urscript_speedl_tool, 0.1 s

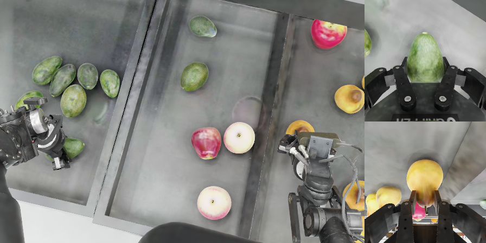R 305 1216 325, 12 75 65, -98 0 18, 34. L -307 1274 304, 8 100 2, 24 0 -97, 58. Camera 1297, 0 96 29, 100 0 0

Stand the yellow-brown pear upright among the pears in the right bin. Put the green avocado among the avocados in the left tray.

speedl(in_tool([0.000, 0.000, 0.000, 0.00, 0.00, 0.00]), a=5) # right
rq_move(74) # right
speedl(in_tool([-0.004, -0.009, 0.000, 0.06, -0.03, -0.01]), a=5) # left
rq_move(23) # left
